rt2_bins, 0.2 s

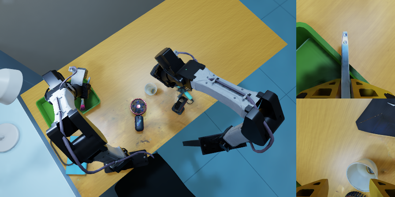R 338 11 125, 38 28 -88, -55 -70 -46, 40. L 375 362 55, 44 -21 -87, -35 -94 5, 8. Camera 48 107 868, 25 -4 -97, -18 -98 -1

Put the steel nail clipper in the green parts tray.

0 128 128 128 128 128 128 146 119 149 128 128 128 147 255
